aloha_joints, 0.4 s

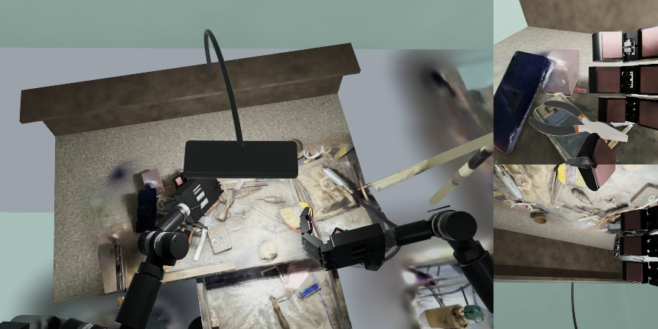R joints 136 -54 -133 -88 -51 -73 38, 420 -192 249, -2 42 -91, 36 85 39, 62, tips -26 91 162, -22 155 181, -26 177 156, -24 196 129. L joints 62 98 104 59 145 26 90, 578 234 71, 1 -24 -97, -99 -12 2, 15, tips -21 -99 155, -33 -123 142, -40 -130 108, -40 -150 84. Camera 42 24 1452, 43 1 -90, 1 -100 -1
[1.084, 1.708, 1.822, 1.031, 2.538, 0.457, 1.563, 0.12, -0.021, -0.099, 0.155, -0.033, -0.123, 0.142, -0.040, -0.130, 0.108, -0.040, -0.150, 0.084, 2.369, -0.950, -2.313, -1.534, -0.883, -1.268, 0.659, 0.53, -0.026, 0.091, 0.162, -0.022, 0.155, 0.181, -0.026, 0.177, 0.156, -0.024, 0.196, 0.129]

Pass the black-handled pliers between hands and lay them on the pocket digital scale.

[1.070, 1.695, 1.837, 1.002, 2.504, 0.439, 1.578, 0.11, -0.022, -0.099, 0.155, -0.034, -0.123, 0.142, -0.040, -0.130, 0.108, -0.040, -0.150, 0.084, 2.369, -0.950, -2.313, -1.534, -0.883, -1.268, 0.659, 0.52, -0.026, 0.091, 0.162, -0.022, 0.155, 0.181, -0.026, 0.177, 0.156, -0.024, 0.196, 0.129]
